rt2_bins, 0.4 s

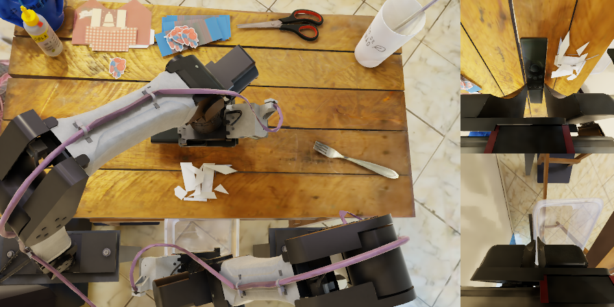R -26 -11 -61, 14 30 -94, 99 0 15, 2. L 224 7 59, -1 -13 -99, -100 2 1, 37. Camera 0 -6 846, 23 -7 -97, -2 -100 7

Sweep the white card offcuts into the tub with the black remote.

0 127 133 128 128 128 128 255 125 121 109 126 129 129 255
